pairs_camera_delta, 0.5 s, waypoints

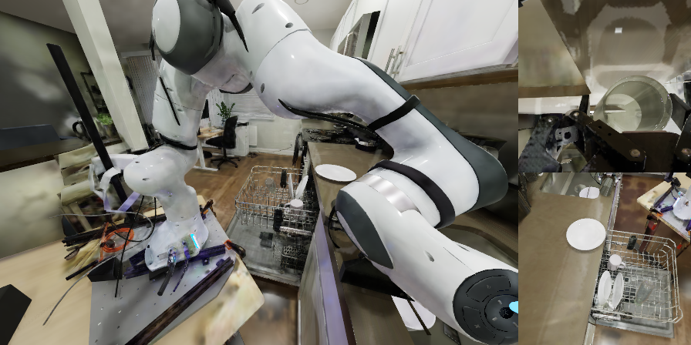R 272 154 457, 19 12 97, -97 -14 21, 86. Camera 362, 1 -89 -45

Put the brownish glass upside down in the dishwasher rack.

position x=+2 y=-5 z=-1 rotation rx=+0.9 ry=-0.3 rz=-1.3 grip=+1
